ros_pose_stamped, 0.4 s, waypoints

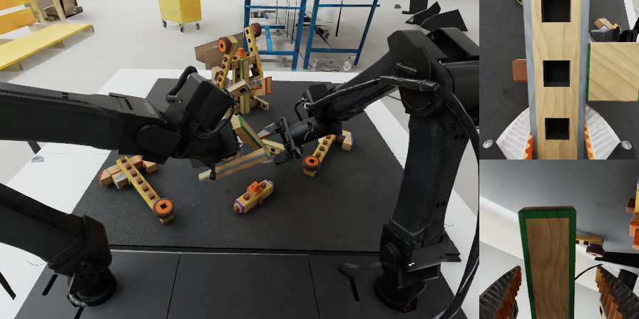R 337 -50 128, 2 87 -49, -88 -22 -42, 63. L 235 36 213, 71 -38 -60, -3 -86 51, 31. Camera -218 11 557, 77 0 -64, 1 -100 1
right_pose: {position: {x: 0.3365, y: -0.0501, z: 0.1281}, orientation: {x: -0.738, y: 0.449, z: 0.251, w: 0.436}}
right_gripper: {position: 0.0632}
left_pose: {position: {x: 0.2352, y: 0.0359, z: 0.2126}, orientation: {x: 0.889, y: 0.086, z: 0.375, w: 0.248}}
left_gripper: {position: 0.0312}

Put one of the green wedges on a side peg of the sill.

right_pose: {position: {x: 0.3397, y: -0.0503, z: 0.1289}, orientation: {x: -0.738, y: 0.448, z: 0.247, w: 0.439}}
left_gripper: {position: 0.0194}
